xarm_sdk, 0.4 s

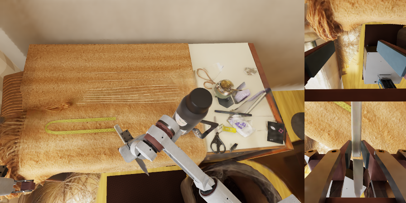R 580 65 86, 23 13 -96, 50 -87 0, 18. L 468 409 106, -1 0 -100, -1 -100 0, 78. Camera 448 50 779, 40 -11 -91, -8 -99 9
right.set_servo_cartesian([579.8, 65.3, 86.5, -179.8, -15.2, 29.8])
right.set_gripper_position(199)
left.set_servo_cartesian([468.3, 408.9, 105.6, -179.7, 0.8, -0.3])
left.set_gripper_position(843)

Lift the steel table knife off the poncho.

right.set_servo_cartesian([559.5, 72.8, 68.6, -179.9, -15.2, 41.9])
right.set_gripper_position(0)
left.set_servo_cartesian([468.4, 408.8, 105.6, -179.7, 0.8, -0.4])
